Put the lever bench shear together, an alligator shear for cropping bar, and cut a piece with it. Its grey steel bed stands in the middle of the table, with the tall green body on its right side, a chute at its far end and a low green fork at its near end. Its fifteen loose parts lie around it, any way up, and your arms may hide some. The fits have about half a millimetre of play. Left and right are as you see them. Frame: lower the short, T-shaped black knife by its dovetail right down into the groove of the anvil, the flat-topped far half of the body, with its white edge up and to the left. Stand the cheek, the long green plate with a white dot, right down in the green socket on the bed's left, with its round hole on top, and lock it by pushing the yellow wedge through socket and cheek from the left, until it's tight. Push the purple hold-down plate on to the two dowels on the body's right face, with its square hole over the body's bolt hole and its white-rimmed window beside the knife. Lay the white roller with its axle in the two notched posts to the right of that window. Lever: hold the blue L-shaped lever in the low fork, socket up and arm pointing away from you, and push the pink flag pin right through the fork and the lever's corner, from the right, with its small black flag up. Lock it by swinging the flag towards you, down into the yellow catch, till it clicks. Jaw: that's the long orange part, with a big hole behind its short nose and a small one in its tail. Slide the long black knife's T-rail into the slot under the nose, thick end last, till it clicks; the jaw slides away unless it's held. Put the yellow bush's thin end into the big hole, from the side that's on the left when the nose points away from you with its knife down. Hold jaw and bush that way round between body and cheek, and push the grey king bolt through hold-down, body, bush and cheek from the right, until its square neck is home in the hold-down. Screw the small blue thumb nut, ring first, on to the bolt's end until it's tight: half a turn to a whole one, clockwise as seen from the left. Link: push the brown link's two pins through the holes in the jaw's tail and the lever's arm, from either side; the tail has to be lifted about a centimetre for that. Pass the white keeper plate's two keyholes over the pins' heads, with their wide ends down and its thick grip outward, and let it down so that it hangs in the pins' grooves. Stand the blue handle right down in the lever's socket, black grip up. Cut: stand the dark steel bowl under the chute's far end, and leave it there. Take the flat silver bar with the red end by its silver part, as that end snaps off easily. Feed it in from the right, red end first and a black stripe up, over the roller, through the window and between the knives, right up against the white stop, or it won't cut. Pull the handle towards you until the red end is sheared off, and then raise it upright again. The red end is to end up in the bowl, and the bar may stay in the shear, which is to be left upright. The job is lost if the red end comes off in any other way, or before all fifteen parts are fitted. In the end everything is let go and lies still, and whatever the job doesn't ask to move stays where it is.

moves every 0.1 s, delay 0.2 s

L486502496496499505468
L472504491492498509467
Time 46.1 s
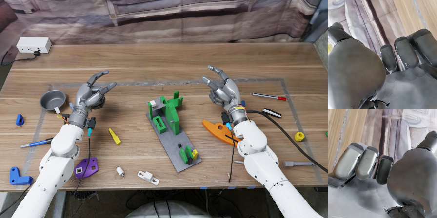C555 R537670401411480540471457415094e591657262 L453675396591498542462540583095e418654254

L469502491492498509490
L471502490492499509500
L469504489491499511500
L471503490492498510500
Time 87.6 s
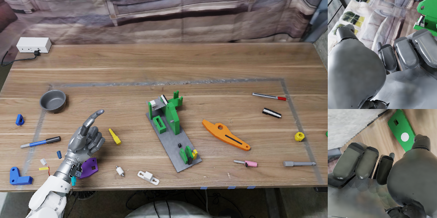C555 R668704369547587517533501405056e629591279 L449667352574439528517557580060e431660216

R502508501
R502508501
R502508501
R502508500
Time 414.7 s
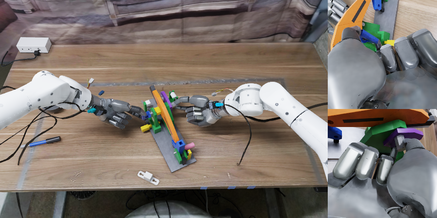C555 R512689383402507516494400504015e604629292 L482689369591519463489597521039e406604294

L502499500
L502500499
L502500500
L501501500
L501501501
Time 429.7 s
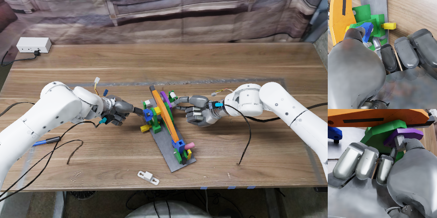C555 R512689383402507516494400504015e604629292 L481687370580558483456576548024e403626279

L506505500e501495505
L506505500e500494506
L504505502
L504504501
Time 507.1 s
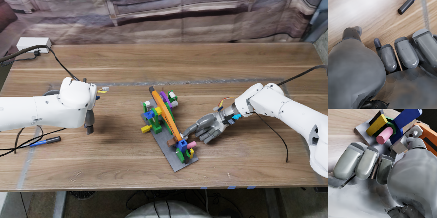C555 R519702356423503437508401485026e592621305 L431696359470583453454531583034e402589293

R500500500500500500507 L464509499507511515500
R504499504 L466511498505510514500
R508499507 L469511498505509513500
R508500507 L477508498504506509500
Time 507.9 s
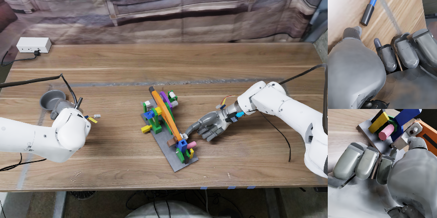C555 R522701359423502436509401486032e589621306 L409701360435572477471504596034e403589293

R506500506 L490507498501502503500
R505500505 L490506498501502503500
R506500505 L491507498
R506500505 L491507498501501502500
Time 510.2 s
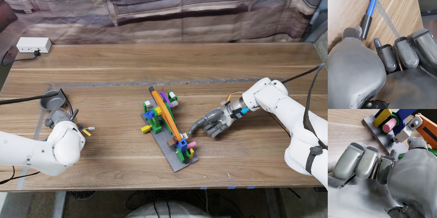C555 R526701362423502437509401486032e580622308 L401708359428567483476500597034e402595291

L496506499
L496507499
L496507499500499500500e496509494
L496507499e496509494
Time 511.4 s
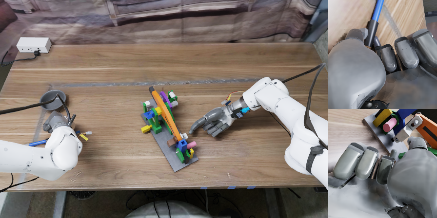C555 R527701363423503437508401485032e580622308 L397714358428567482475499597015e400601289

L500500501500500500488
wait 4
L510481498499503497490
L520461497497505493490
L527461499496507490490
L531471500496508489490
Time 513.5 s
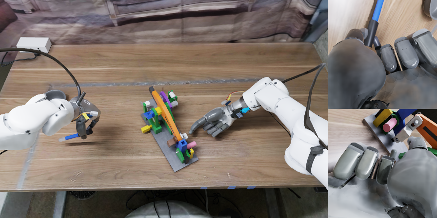C555 R527701363423503437508401485032e580622308 L434691352459590484512523596015e388581272

L525483501497507491490
L525484500497507491490
L529482499496507490490
L526483500497507491490
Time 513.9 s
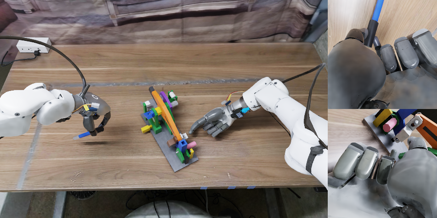C555 R527701363423503437508401485032e580622308 L447684351472594482527526593015e389577273

L526485500497507491490
L529486497495508490490
L526487498496507491490
L526486499496507491490
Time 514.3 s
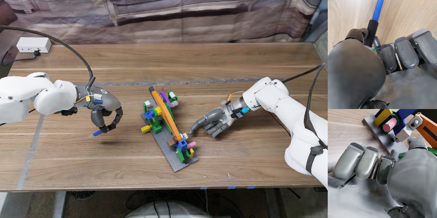C555 R527701363423503437508401485032e580622308 L459678350484596478540526588015e390575276

L529486497495507490490
L526487498497507492490
L526488498496507492490
L530486496495508490490
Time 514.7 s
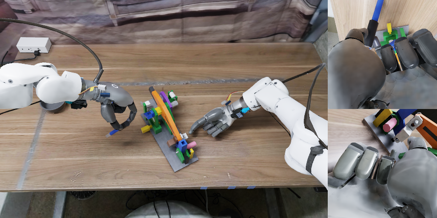C555 R527701363423503437508401485032e580622308 L470672349496596473552525581015e394575281

L527488498496507491490
L526488497496507491490
L530486496495507490490
L527488497496506491490
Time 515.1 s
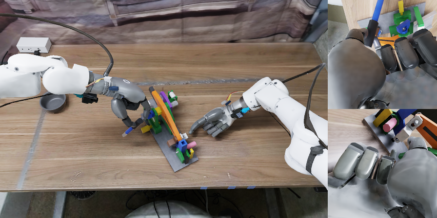C555 R527701363423503437508401485032e580622308 L482666348506594468564522574015e398576288

L527489498496507491490
L530487496495508489490
L527489497496507491490
L525490497496507492490
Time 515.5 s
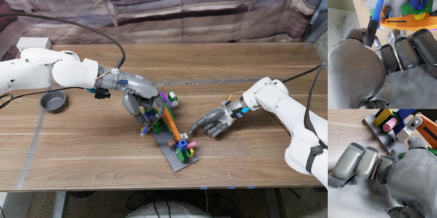C555 R527701363423503437508401485032e580622308 L494660347516591461574516566015e404580295

L526489497496507491490
L524491497496506492490
L516496498497504495490
L513500498498503496490
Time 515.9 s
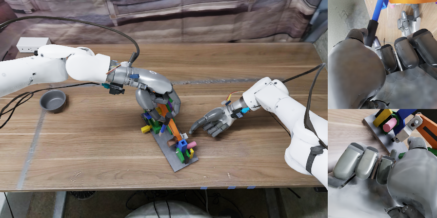C555 R527701363423503437508401485032e580622308 L505655346524586454581509557015e412585302

L513502499498503496490
L512503498498503496490
L510503499498502497490e510517503
L508503499498502498490e508516502
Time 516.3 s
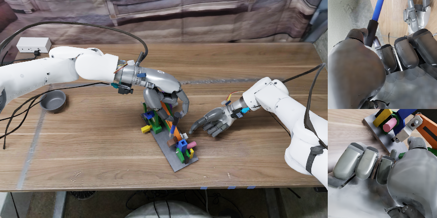C555 R527701363423503437508401485032e580622308 L510654345526583450584505554015e418589305

L508501499499502497490
L508501499499502497490
L508502499499502497490
L506502499
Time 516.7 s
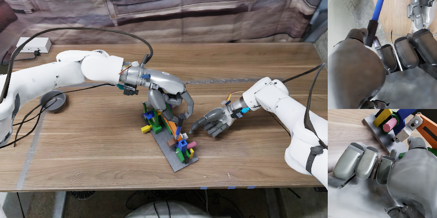C555 R527701363423503437508401485032e580622308 L513655345528581448586503551015e421595306

L503501499
hold
hold
hold
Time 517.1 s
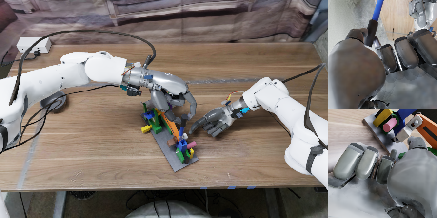C555 R527701363423503437508401485032e581622308 L515655344529580447587501549015e424598307

R506489500 L501501500499500499490
R513478499 L502501500498500498490
R510482501 L501502499
R504482500 L501502499
R506482500 L501501500499500499490
R510482502 L501501500498500498490e501511498
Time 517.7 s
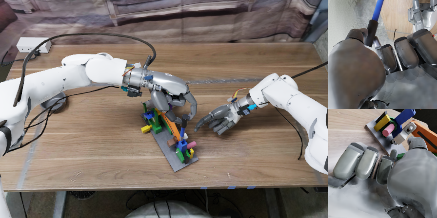C555 R531696362422503437508401486032e590619307 L516656344530578446587500549015e425600307

R504488502 Le499511497
R502490501 L501500500
R504489501
R505489502 L500500500
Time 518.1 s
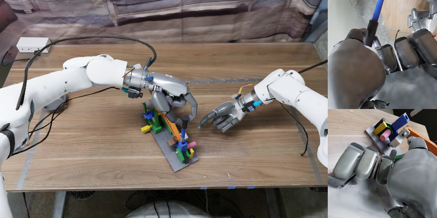C555 R534691362423503437508401486032e595616306 L516656344531577444587500549015e426602307

R503490502 L500500500499500499490
R503491501
R503491501 L501502499
R503491502e505489501 L502501499e499509497
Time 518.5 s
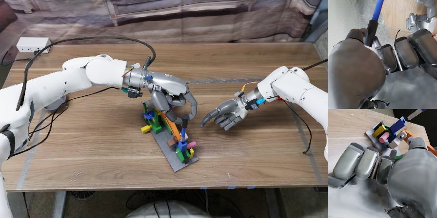C555 R535688362423503437508401486032e598614306 L516656344532576444587499549015e426603307

R502493502e504490502 Le498510497
R504499501 L501498501
R502500501
hold
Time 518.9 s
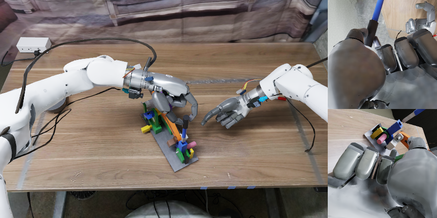C555 R536685362423502437509401486032e599611306 L517656344532576444587499549015e426605306

R500499502
hold
hold
hold
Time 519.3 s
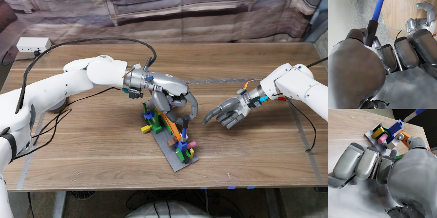C555 R537685363423503437508401486032e599611306 L517656344533576444587499549015e426605306

hold
hold
L501502498501496500490
L503504496503493500490
L502500495502494500490
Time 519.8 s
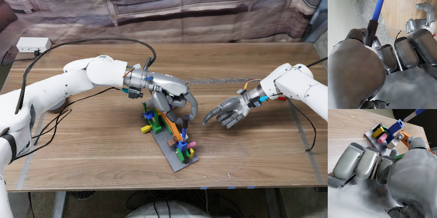C555 R537685363423503437508401486032e599611306 L516656344533576444587499549015e425606306

L502499496
L501502498
L500504500500498500490
L501505499500496500490
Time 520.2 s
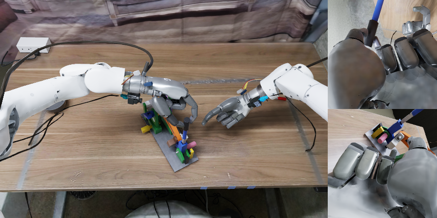C555 R537685363423503437508401485032e599611306 L517658343536578448583499556015e417603303

L500505499500501500490
L500504498500508500490
L501506501500503500490
L501509502500495500490
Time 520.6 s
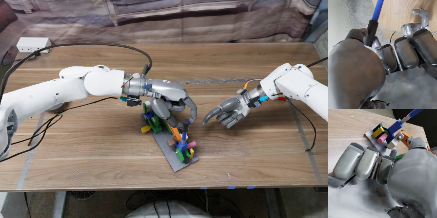C555 R537685363423503437508401485032e599611306 L517660343536578448583499556015e417604302

L500507499500496500490
L500504498
L501505499500502499490
L501506500
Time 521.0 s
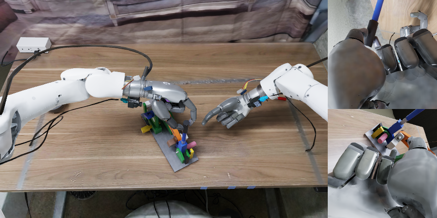C555 R537685363423503437508401485032e599611306 L517662344537578449582499557015e418605302

L501507500
L501507500
L501506499
L501506499
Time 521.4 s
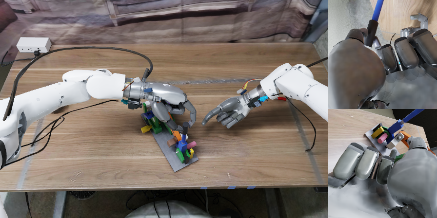C555 R537685363423503437508401485032e599611306 L517665343537578449583498556015e420607303

L501506500
L501504500
L501504500
L501506499
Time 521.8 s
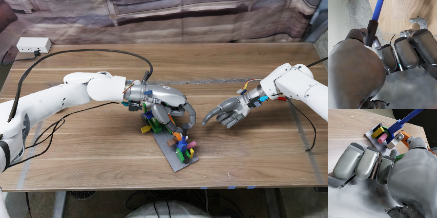C555 R537685363423503437508401485032e599611306 L517667343537578449583498556015e421609303

L500500500
L500500500
hold
hold
